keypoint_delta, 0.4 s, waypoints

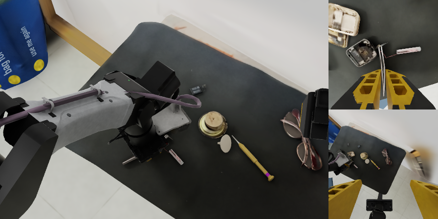R 263 510 262, 8 88 46, 99 -1 -14, 94. L -35 800 348, 11 99 7, 53 0 -85, 7. Camera 819, 0 88 48, 100 0 0

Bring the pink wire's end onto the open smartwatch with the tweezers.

R500500500 L504489504497501504501501496
